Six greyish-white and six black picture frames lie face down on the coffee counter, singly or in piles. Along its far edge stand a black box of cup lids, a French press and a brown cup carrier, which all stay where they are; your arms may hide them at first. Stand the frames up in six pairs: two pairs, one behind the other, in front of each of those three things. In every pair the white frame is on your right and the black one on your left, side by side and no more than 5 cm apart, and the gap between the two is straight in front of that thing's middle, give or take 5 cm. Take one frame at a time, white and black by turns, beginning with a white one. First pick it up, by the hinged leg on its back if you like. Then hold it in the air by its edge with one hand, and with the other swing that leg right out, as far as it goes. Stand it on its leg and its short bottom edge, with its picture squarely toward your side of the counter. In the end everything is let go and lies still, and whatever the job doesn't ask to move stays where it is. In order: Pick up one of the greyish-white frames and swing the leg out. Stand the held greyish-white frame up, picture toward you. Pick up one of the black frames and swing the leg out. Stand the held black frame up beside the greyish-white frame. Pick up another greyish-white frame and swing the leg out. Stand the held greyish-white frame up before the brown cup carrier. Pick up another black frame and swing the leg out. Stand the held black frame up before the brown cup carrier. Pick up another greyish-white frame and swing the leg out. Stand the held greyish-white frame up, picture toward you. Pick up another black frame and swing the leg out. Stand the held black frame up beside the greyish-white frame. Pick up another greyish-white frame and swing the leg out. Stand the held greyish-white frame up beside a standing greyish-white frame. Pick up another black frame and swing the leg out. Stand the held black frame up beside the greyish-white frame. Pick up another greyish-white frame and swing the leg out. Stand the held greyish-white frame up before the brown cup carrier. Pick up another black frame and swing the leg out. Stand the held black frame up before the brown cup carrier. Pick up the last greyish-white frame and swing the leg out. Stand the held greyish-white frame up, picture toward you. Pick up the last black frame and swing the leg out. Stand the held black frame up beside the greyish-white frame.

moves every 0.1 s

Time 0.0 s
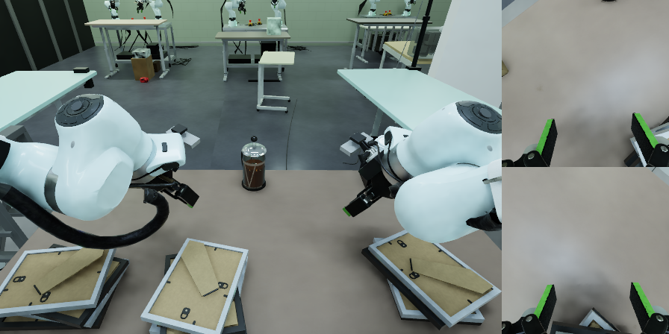C533 R565620391481585549576481562089e614510268 L457617393517585550586511450090e409510268

R505499495498499499500 L503495500499504501500
R510497490497497497500 L506491500498508503500
R522492476493494494483 L514479500494517506463
R530489465490491492483 L518471499492525508463
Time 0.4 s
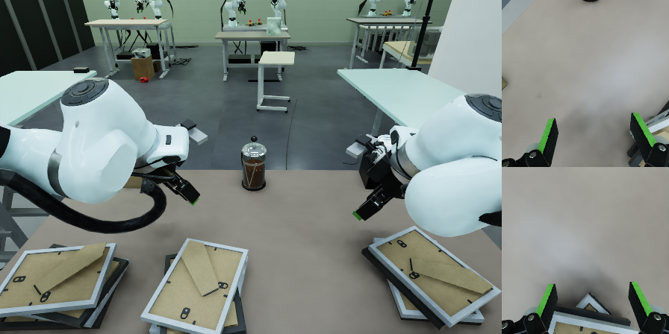C533 R571619385484589542571481568081e618511262 L460612393520589542574515435082e407510268

R539487453486488490485 L523465496490534507465
R541487450485486489500 L522466494490539506476
R541490446484486489500 L520472492490542503487
R540492446485486490500 L518475493491542502500
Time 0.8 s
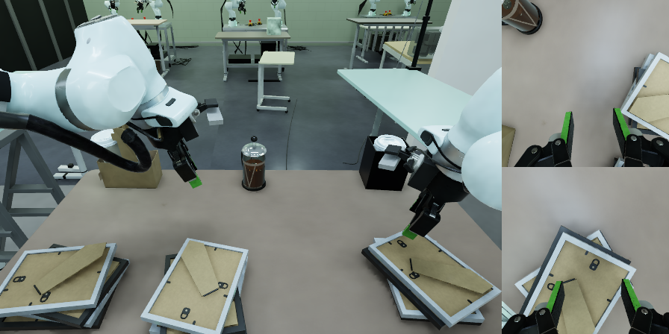C533 R588614364493598519553488584072e627516243 L469599389529594516525509404052e405510272

R538497449486487492500 L513481495492540498500
R535500453487488494500 L509483496494537496500
R525502466490491496500 L504488500496526496500
R517501477493494497500 L502492500497517497500
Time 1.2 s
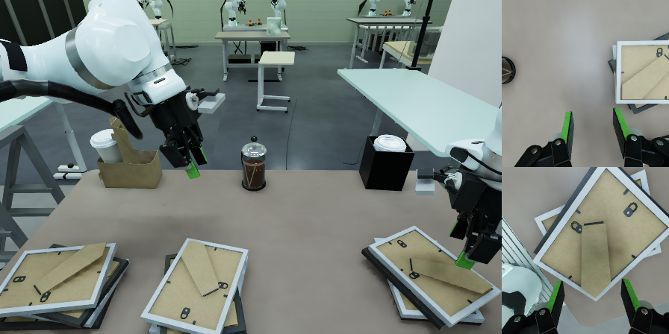C533 R600614347499600501539499592072e631521233 L472593388534594494480501402052e409511280

R507501491497497499500 L503496500499508498500
R503501497
hold
hold
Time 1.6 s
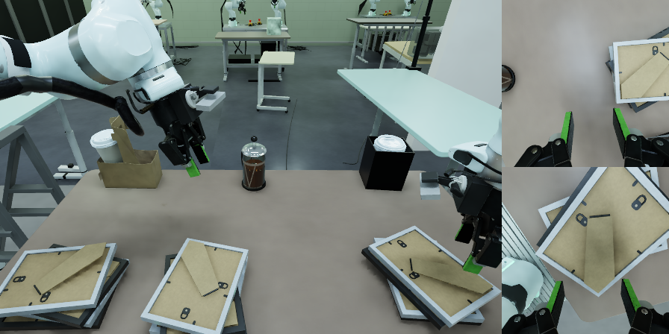C533 R601615345500600499537501593072e632522232 L472593388535593492475501403052e410511282

hold
R499505502
R498510505501501500500
R497523508
R497532511500502500500
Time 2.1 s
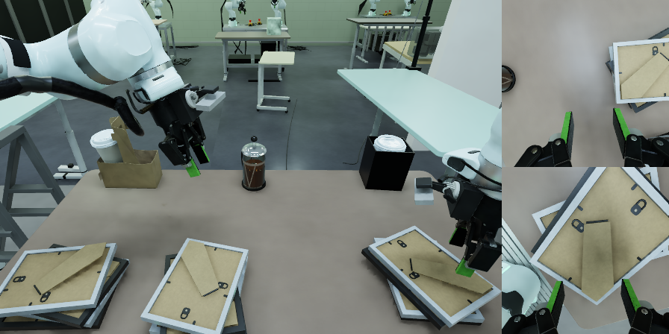C533 R600620347500600500538500592072e631520236 L472593388535593492475501403052e410511282

R498537509
R498534508
R499522503
R500513502
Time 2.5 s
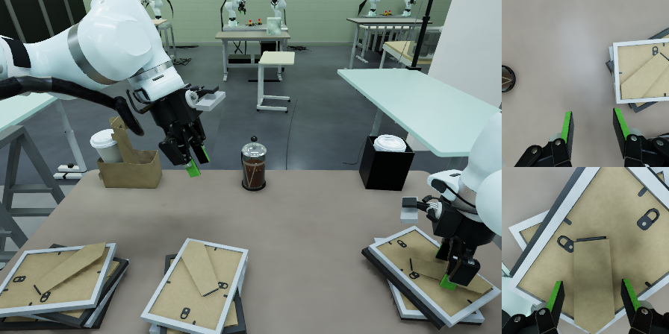C533 R600632349500600500539500592072e628515245 L472593388535593492475501403052e410511282

R500504501
R500503501
R500502500500501500460
R500501500500501501460
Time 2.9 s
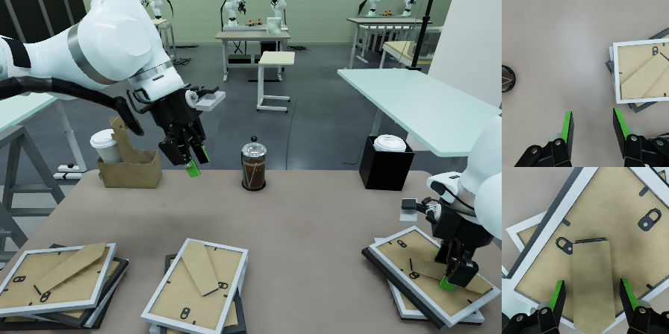C533 R600633349500600500540500592064e627515245 L472593388535593492475501403052e410511282

R500500501500500501460
R500500501500500500460
R500498499500500501460 L502499500
R500496499501500502460 L504499500499501500500
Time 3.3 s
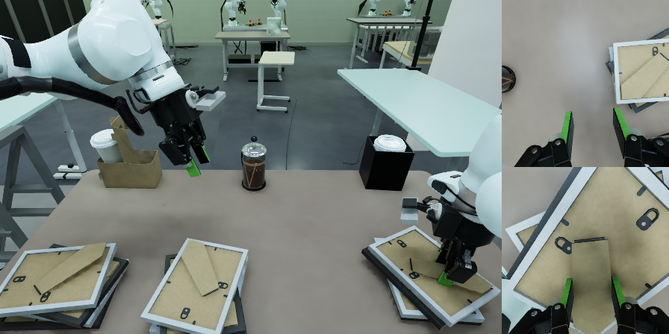C533 R600633350499600500540500592048e628516244 L473592388536593492475501403052e410511282

R504485498502500506460 L513496499498504498500
R507475497503500509490 L521494500497507497500
R515461494505500513490 L532490501497509495500
R520456492506500515490 L538488501496511494500
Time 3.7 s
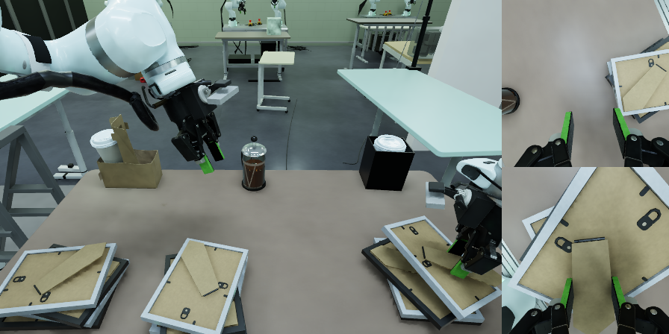C533 R604622348485599506540501592048e633523232 L483589387540590485465500406052e414512286

R518453493506497515490 L540486500496513492500
R513453495506494514490 L538486501496514491500
R491459505507487510490 L537484502495514490500
R475465511508481508490 L536483502495514489500
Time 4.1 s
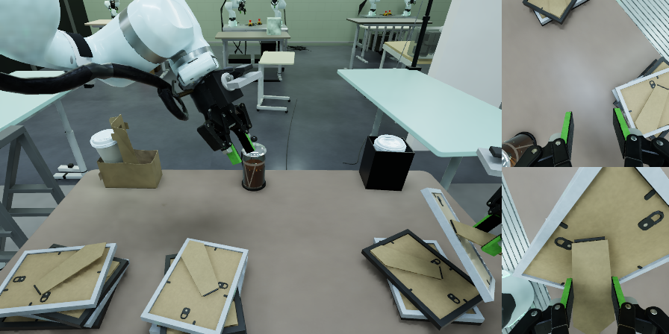C533 R605605348467594512527497596048e640533221 L499583387548583471447501415052e423515295

R452475520508476506490 L533482503496515488500
R445478526509473505490 L531482502496515487500
R441481529509471505490 L526480500496516485500
R441482528508471506490 L523481501496516483500
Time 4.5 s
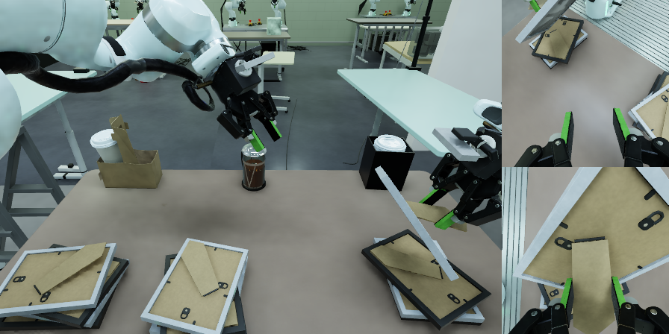C533 R582597356456590508487485598048e650526238 L512576387556570456430511429052e430521306

R443482528507472509490 L517482499497515482500
R442482528507472509490 L514482498497515481500
R443481527506472510490 L509483494497514480500
R445480526504472510490 L505485493497513479500
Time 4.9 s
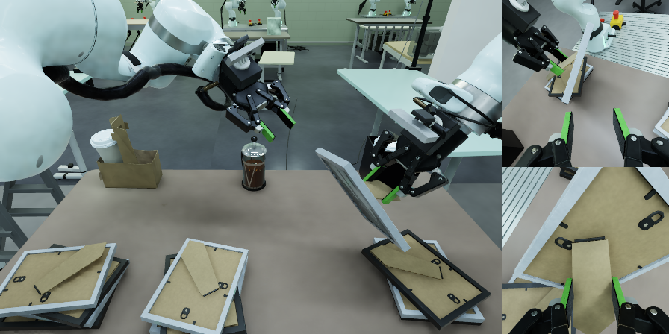C533 R558590366445583495451472583048e650518262 L517568385563551441423530444052e432527315

R457482522502478508490 L500489492498511481500
R468484518501484506490 L499489491499509483500
R483489509501491504490 L499493493499506488500
R494493504500496503490 L498497495499503492500
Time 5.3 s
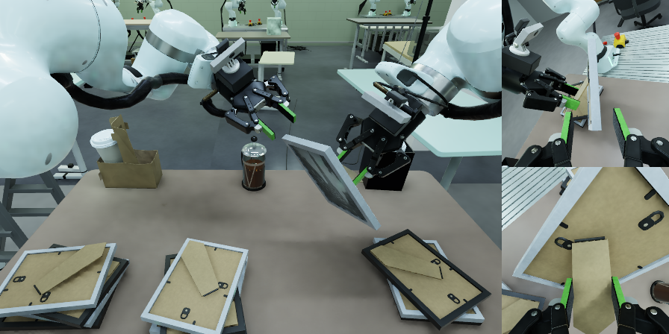C533 R546586372441580485438467571048e642515276 L517565382565537434425546452052e431529318

R500497502 L498499498500502496500
R500496501 L499499498
R500497501
R500497501
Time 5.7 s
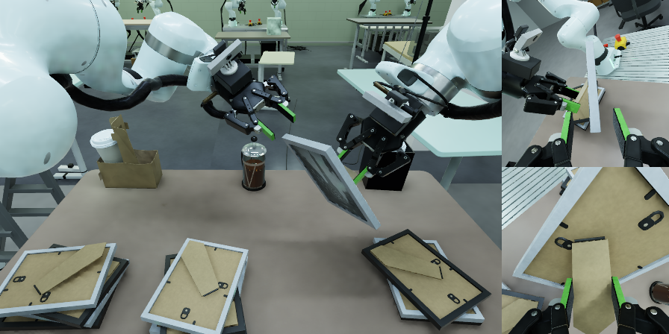C533 R546586372441579485437467571048e642515277 L517564381566535433426548453052e431529318

R500497501
R500497501
R500498500
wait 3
L503502497
L507503493
